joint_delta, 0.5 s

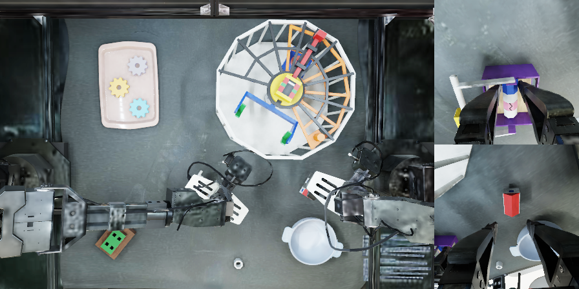R joints 3 -24 50 1 59 125, -23 -247 113, -2 8 -100, -52 -85 -6, 38. L joints -4 31 -5 0 63 -62, -40 1 33, 1 0 -100, -55 -84 0, 21. Camera 113 0 897, -3 -1 -100, 0 -100 1

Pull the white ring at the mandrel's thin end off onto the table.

L483454483498531617479
